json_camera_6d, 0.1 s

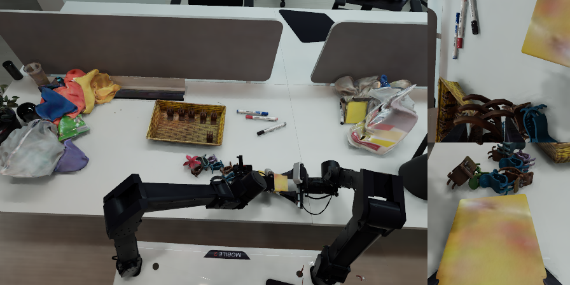R 233 148 920, -93 1 37, 22 -80 57, 60. L 109 97 871, 25 -33 91, 10 94 31, 19. Camera 896, 1 -56 -83
{"right": {"position": [0.233, 0.148, 0.920], "rotation": [-0.306, -0.605, -0.735, 0.215, -0.796, 0.566], "gripper": 0.060}, "left": {"position": [0.109, 0.097, 0.871], "rotation": [0.962, -0.016, -0.273, 0.105, 0.943, 0.315], "gripper": 0.019}}

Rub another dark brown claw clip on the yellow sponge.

{"right": {"position": [0.233, 0.148, 0.920], "rotation": [-0.306, -0.606, -0.734, 0.215, -0.795, 0.567], "gripper": 0.021}, "left": {"position": [0.133, 0.091, 0.865], "rotation": [0.818, -0.293, -0.495, 0.498, 0.793, 0.352], "gripper": 0.014}}
